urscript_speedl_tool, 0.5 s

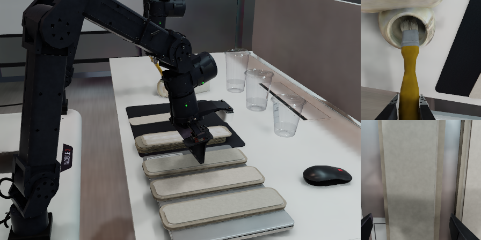R 33 416 779, 23 97 6, 27 0 -96, 80. L -89 338 1287, -8 100 -4, 43 0 -90, 22. Camera 475, 0 40 92, 100 0 0

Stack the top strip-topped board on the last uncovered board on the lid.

speedl(in_tool([-0.024, 0.097, -0.100, 0.00, 0.00, 0.00]), a=5) # right
rq_move(23) # right
speedl(in_tool([0.006, -0.001, 0.007, 0.00, -0.03, -0.01]), a=5) # left
rq_move(255) # left
